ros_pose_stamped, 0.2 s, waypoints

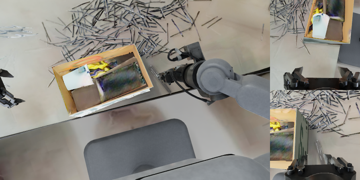R 358 -146 97, 30 32 -90, 17 -95 -28, 39. L 403 310 210, -3 -28 -96, -96 -25 10, 87. Camera 152 7 1199, 16 -4 -99, -25 -97 0
right_pose: {position: {x: 0.3578, y: -0.1463, z: 0.0972}, orientation: {x: -0.972, y: -0.063, z: -0.166, w: 0.153}}
right_gripper: {position: 0.0389}
left_pose: {position: {x: 0.4026, y: 0.3098, z: 0.2098}, orientation: {x: 0.786, y: -0.602, z: 0.074, w: 0.123}}
left_gripper: {position: 0.0867}

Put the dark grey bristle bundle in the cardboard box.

right_pose: {position: {x: 0.3553, y: -0.1452, z: 0.0808}, orientation: {x: -0.970, y: -0.106, z: -0.172, w: 0.134}}
right_gripper: {position: 0.0397}
left_pose: {position: {x: 0.4021, y: 0.3091, z: 0.2101}, orientation: {x: 0.785, y: -0.602, z: 0.075, w: 0.123}}
left_gripper: {position: 0.0878}
